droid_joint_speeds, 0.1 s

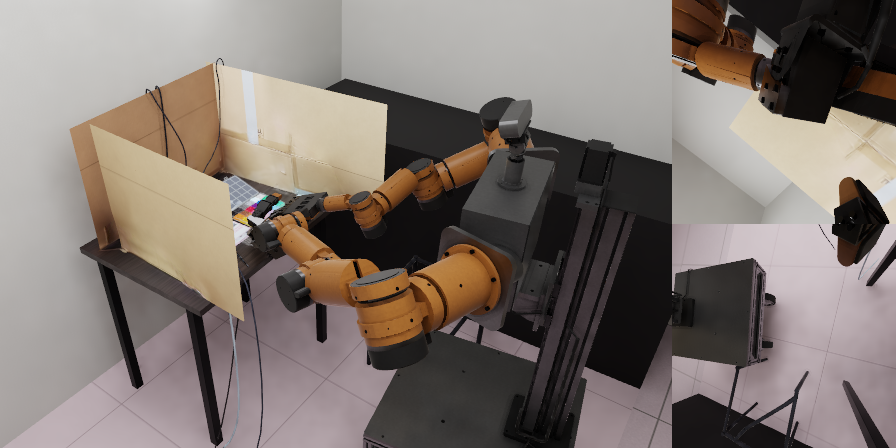R joints 159 -101 10 35 -1 -69 -85, 712 -85 34, -26 21 -94, -71 63 33, 150, tips -94 -45 167, -184 -207 115, -161 -230 108, -37 -90 43, -19 -109 35. L joints -150 -98 -93 29 1 -38 68, 780 -75 158, 4 -94 33, 11 -33 -94, 151, tips -95 47 167, -184 208 114, -160 229 103, -37 91 41, -19 109 34. Torso joints 407. Base. Camera -146 1366 1267, 36 -74 -56, -90 -44 0

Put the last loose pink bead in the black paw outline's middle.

[0.00, 0.00, 0.00, 0.00, 0.00, 0.00, 0.00, 0.00, 0.000, 0.000, 0.000, 0.000, 0.000, 0.000, 0.000, 0.000, 0.000, 0.000, 0.000, 0.000, 0.000, 0.000, 0.000, 0.00, 0.00, 0.00, 0.00, 0.00, 0.00, 0.00, 0.00, 0.000, 0.000, 0.000, 0.000, 0.000, 0.000, 0.000, 0.000, 0.000, 0.000, 0.000, 0.000, 0.000, 0.000, 0.000, 0.000, -0.004, -0.004, 0.02]
